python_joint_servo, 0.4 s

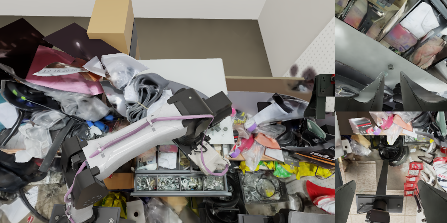R joints -10 85 111 -87 -6 -11, 273 -347 1467, 49 2 -87, 4 -100 -1, 87. L joints -57 113 111 -86 -1 80, 237 19 1329, 4 -3 -100, -68 73 -5, 21. Camera -8 46 1953, 47 2 -88, 5 -100 1
right.servo_j([-0.178, 1.479, 1.931, -1.525, -0.109, -0.187])
right.gripper.move(0.087)
left.servo_j([-0.991, 1.968, 1.940, -1.499, -0.012, 1.403])
left.gripper.move(0.021)

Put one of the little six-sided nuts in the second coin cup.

left.servo_j([-0.984, 1.965, 1.939, -1.500, -0.030, 1.414])
left.gripper.move(0.020)
